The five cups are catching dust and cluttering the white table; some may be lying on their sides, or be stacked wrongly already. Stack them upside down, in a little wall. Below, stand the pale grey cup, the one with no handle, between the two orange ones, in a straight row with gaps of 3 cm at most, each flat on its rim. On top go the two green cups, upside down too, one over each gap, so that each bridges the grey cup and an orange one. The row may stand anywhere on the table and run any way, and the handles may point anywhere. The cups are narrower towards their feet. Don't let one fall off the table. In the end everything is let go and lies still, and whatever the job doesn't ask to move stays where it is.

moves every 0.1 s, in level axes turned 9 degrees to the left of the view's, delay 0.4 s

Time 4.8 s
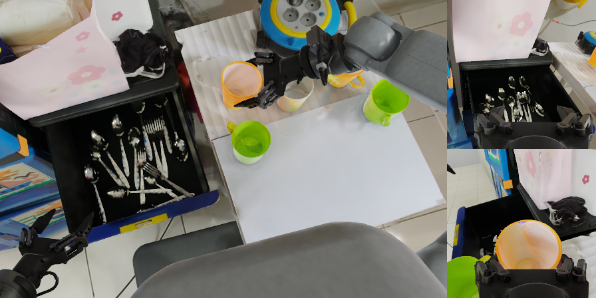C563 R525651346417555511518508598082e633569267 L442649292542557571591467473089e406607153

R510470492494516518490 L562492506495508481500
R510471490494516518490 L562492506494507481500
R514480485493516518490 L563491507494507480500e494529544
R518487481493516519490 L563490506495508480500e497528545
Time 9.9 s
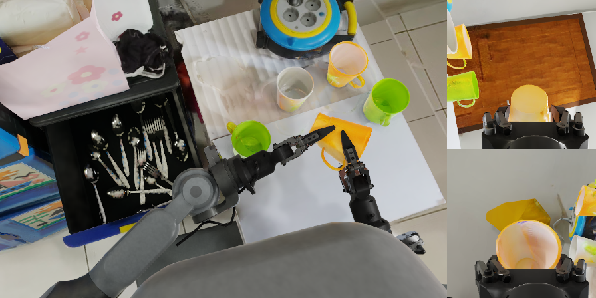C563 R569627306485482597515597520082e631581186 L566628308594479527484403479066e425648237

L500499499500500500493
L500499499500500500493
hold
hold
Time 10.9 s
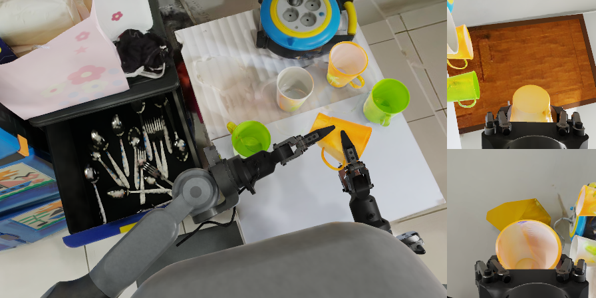C563 R569627306485482597515597521082e631581186 L566628308594479528485403479065e425648236

hold
hold
R501501491
R502503483
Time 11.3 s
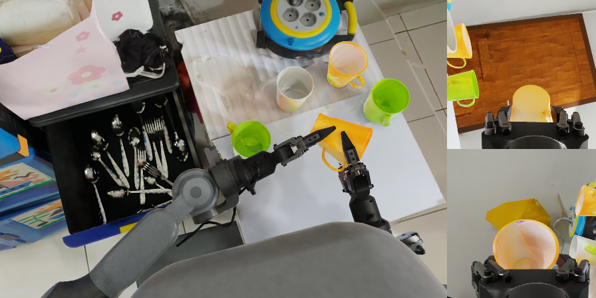C563 R569627306485482597515597520088e631581186 L567627308594479527484403479065e425648236

R505507473e480491465
R506509467e473489456
R514508465499502498500 Le495496507
R514505466 Le494496508
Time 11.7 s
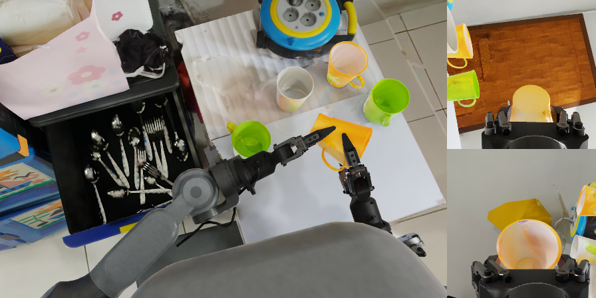C563 R569627303485481597515597521088e629579183 L567628308594479527484403479065e425648237

R519493475499498495500e486466481 L500504498504502504490
R524482484499497492500e488454485 L501506497508502507490
R533469495500497488500 L501510497513503512490
R533463501500495488500 L502512495516505514490
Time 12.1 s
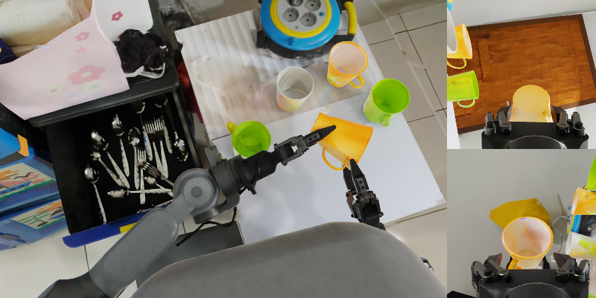C563 R571629290484481597515596522088e623572172 L567628308594479527484403479065e424647239

R524470503500495490500 L501511496517505514490
R515480502500497493500e488473494 L502512495517505515490
R507490501500499497500e488490491 L502512494518505515490
R504495500 L502511495518505515490
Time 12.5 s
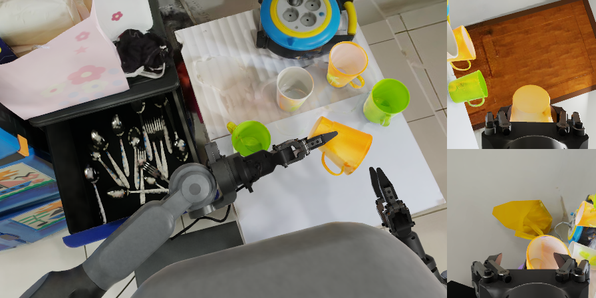C563 R583619287476484596526594523088e619557169 L567631306597489520497407463065e421644244

L501512495517505515490
R499498501 L502511494518505515490e491478530
R498498501 L502512494518505515490e492476532
R498499501e495502494 L501512493518505515490
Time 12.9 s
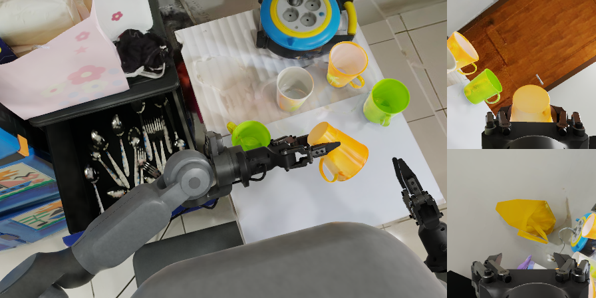C563 R587614287473485595531592523088e617547168 L568637305599507513513420441065e418638254

R499499500e494503493 L501513493518505515490
R501498500 L502511493517506515490
L503510493517506515490e502470534
L502511494518505514490e504466536
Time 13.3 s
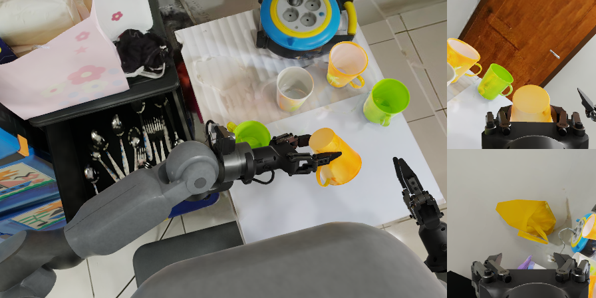C563 R586614287473486595531592523088e616547168 L569643303596526511524442422065e416631265

L502513493518506515490
L502514492517506516490
Re495503494 L502514494515505513490
Re494503493 L501517494513504510490e511473524
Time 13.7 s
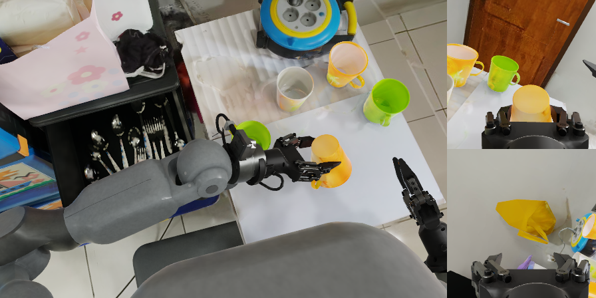C563 R586614287473485595531592523088e615548166 L569648302589543513528470409065e418623275

L499521496508503507490e507473521
L499520498504502504490
L498517501
L498511501e501483510
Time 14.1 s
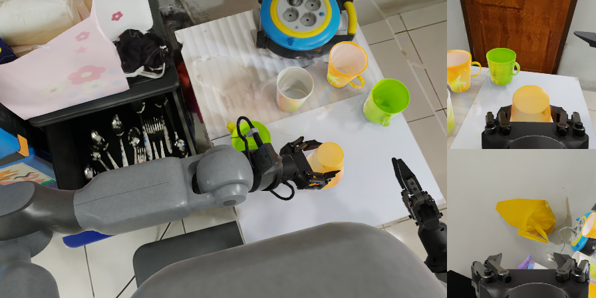C563 R586614287473485595531592523088e615548166 L570654300580556519526495403065e422615283

L498505500e501483510
L497503502
L498502502
L498502501
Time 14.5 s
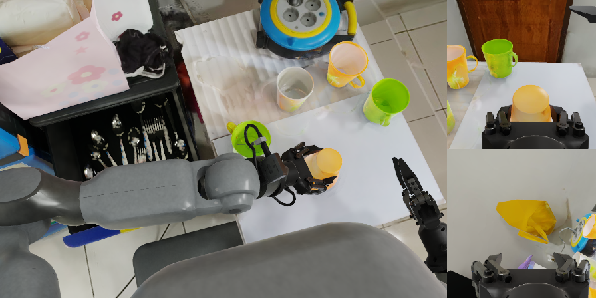C563 R586614287473485595531592523088e614549165 L571659298579558519524499403065e424610288

L498502501
hold
hold
hold
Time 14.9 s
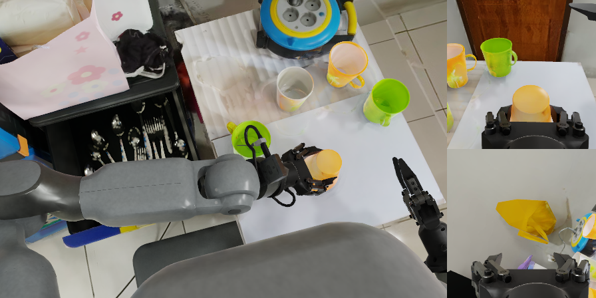C563 R586614287473485595531592523088e614549165 L570660299579558519524500403065e424607289

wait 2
L500502501
L500505501
L500506500
L501505499e503488507
L501503498500500499515e503488507
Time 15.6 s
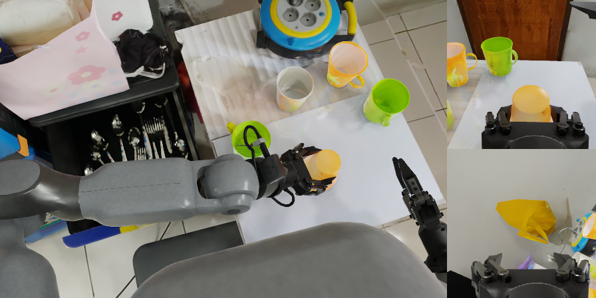C563 R586614287473485595531592523088e614549165 L570660299579558519524500403065e424606290

L500501501501501500515
L500502499500501501512
hold
hold
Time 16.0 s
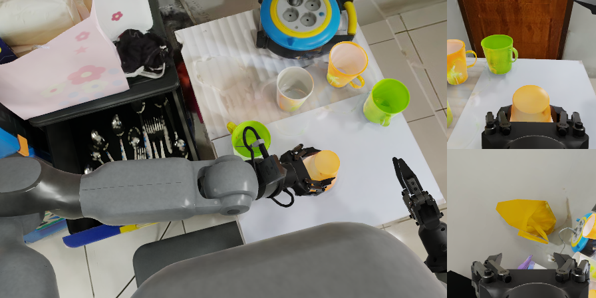C563 R586614287473485595531592523088e614549165 L570662299579558520525499403066e424605291

hold
hold
L495494499
L491487498
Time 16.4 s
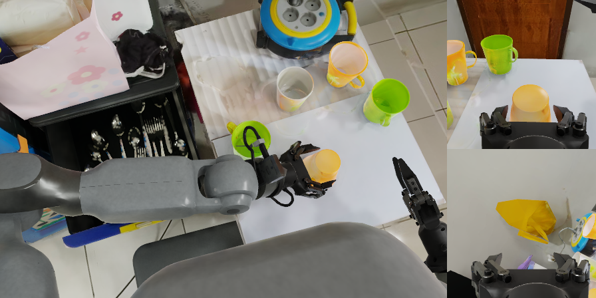C563 R586614287473485595531592523088e614549165 L570662299579558519524500403078e424603291

L486477497
L483472495
L482471503500499499500e480473503
L482472510501498498500e482469504
L483475527502495499512
L484479537501494499512
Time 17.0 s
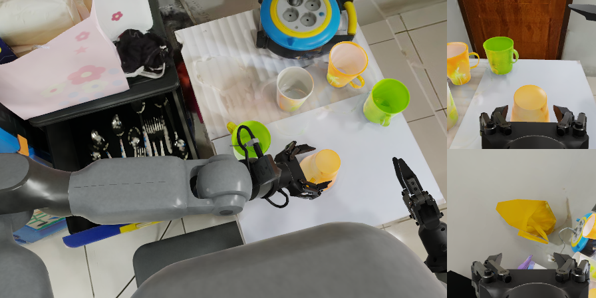C563 R586614287473485595531592523088e614549165 L565656298578559519524500403078e420599291

L486485548501492499509
L486493553501491499500
L487508551501491498500e496495499
L487518551501491498500e498501499
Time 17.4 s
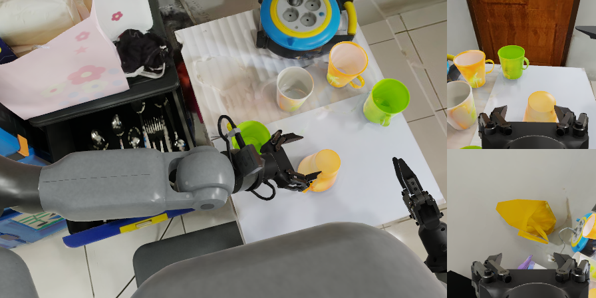C563 R586614287473485595531592523089e614549165 L558646306578557524529500404087e413591292

L486528545500492500500
L488528541500492500500
L491522528500495500500
L494516518500497500500
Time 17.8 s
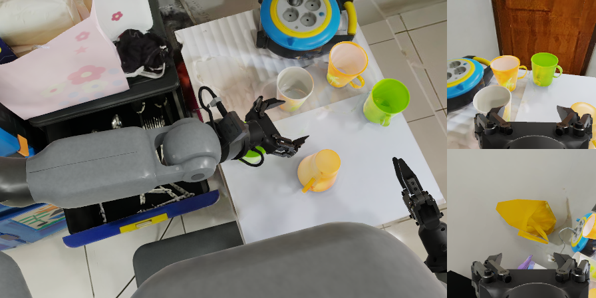C563 R586614287473485595531592523088e614549165 L553647327576555534541500409089e411589291

L498508508
L500504501
L501501498
hold
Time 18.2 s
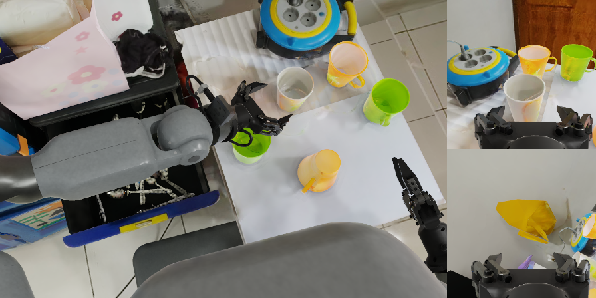C563 R586614287473485595531592523088e614549165 L549655340573554541548501412089e411591291

hold
L506504501
L511507504
L516512508
L518515511
L519516512
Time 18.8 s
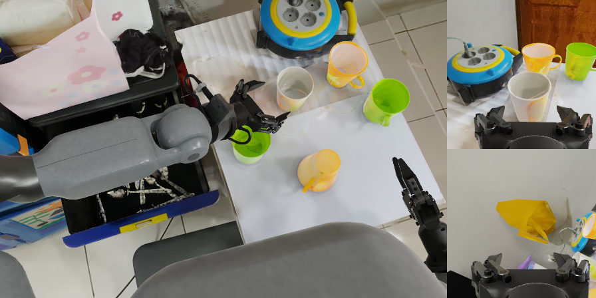C563 R586614287473485595531592523088e614549165 L550656340573554541548501412089e413593291

L518515512e520517501
L514513511e516517499
L512510509
L508506507
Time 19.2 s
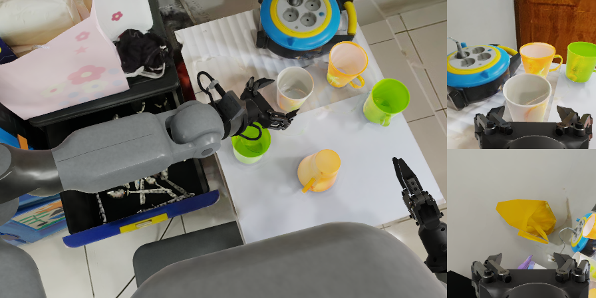C563 R586614287473485595531592523089e614549165 L558661343574554540548500412089e420596293

L505503505
L502501503499500499493
L501500501499500499493
L500499501500499500486
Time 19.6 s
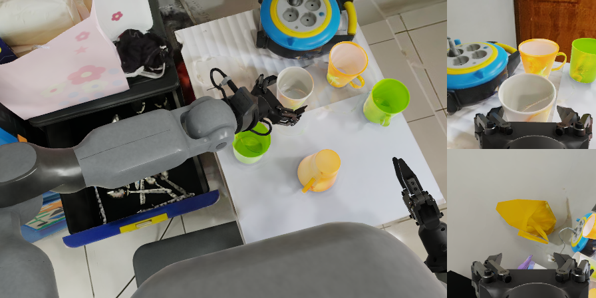C563 R586614287473485595531592523088e614549165 L563666346573555540548501412089e426600293

L500499501500499500486
L501499500500500499486
L501499500500500499486
L500499501500500500493
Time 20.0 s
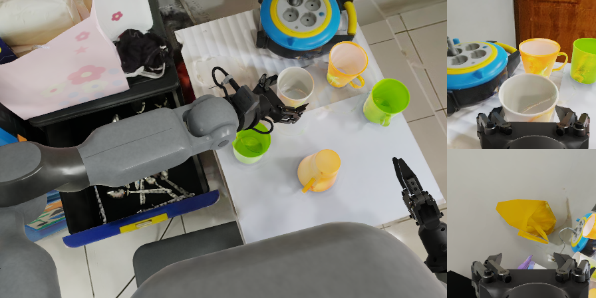C563 R586614287473485595531592523088e614549165 L563666347573555541548500412081e427601293

L499499501500500500493
L499499501500500500493
hold
hold
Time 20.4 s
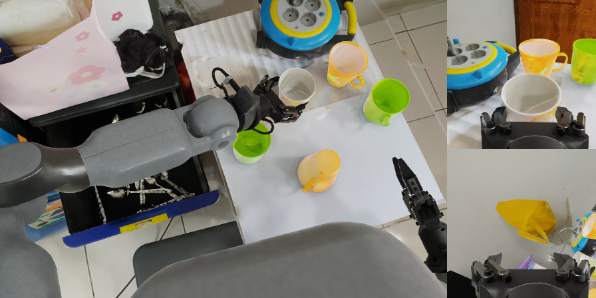C563 R586614287473485595531592523089e614549165 L563666347574554540548500412076e427601293

hold
R494501500503497499500 L500491500
R487501500507495499500 L501483499499500499490
R483503501509494499500 L502473494496499494490
R481503501509494500500 L502470489493499491490
R485503501507495500500e501529497 L503470483488499486490
R490503501505496500500e497524495 L505471477485498483490e482522483
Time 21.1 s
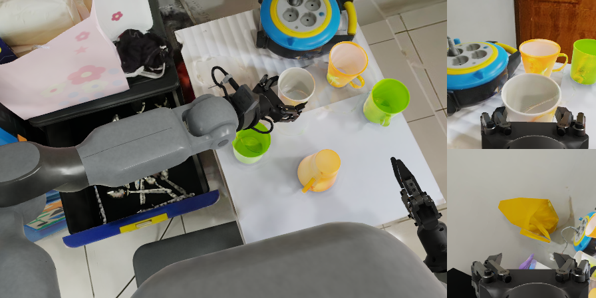C563 R584614287470481593531591528089e615553165 L563663347574554540548499412076e425600293

R498501501 L503474476484498482490e483528479
L505473473484498481490
L504472476484498481490
L504473474484498481490
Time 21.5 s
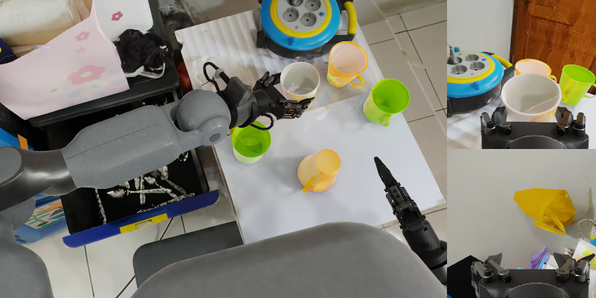C563 R577614287463472588529587540089e617562165 L564651342582546534549477416076e420603290

Re493504493 L503473476484498481490
Re491505492 L504473474484499481490
R502500500 L504472475484498481490e497529474
L503473475484498481490e499531471
